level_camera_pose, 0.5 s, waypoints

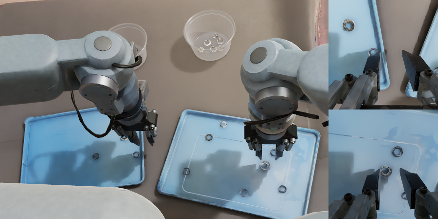R 61 826 361, -1 100 -1, 99 1 -11, 27. L -191 817 409, 0 100 1, 100 1 -9, 28. Camera 860, -16 85 51, 98 18 0
R515707340499600499599501489027 L452704352500600501600501491028

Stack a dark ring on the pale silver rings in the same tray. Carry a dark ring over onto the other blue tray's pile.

R519707344500600499599500489029 L471706339500600500599500490029
